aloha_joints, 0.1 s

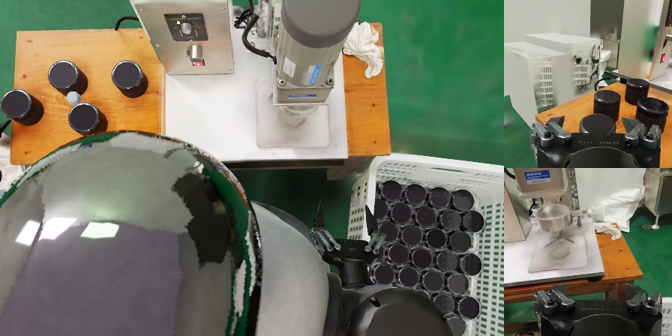R joints -152 82 38 141 12 10 -8, 166 -203 579, 83 17 -53, 14 -99 -9, 84. L joints 108 -66 -83 -88 -35 -11 75, 217 487 559, 83 -46 -32, -49 -87 0, 84. Camera 63 -55 1461, 15 3 -99, 20 -98 0
[1.887, -1.146, -1.454, -1.536, -0.606, -0.195, 1.312, 0.82, -2.650, 1.424, 0.670, 2.459, 0.208, 0.174, -0.143, 0.82]

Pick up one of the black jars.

[1.908, -1.125, -1.428, -1.490, -0.657, -0.243, 1.316, 0.81, -2.674, 1.383, 0.629, 2.448, 0.196, 0.208, -0.097, 0.81]
